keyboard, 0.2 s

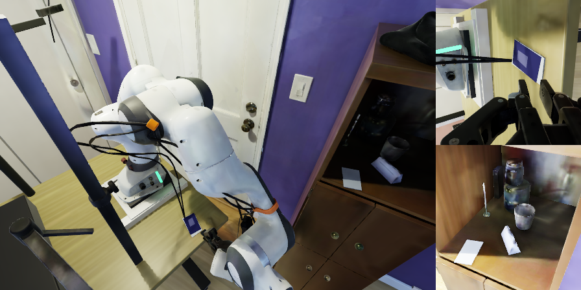R -42 746 347, -55 50 67, 31 87 -38, 21. Camera 811, 0 67 74, 100 0 0

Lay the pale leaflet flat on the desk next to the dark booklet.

> d10 r1 w1 e1 l1 x1
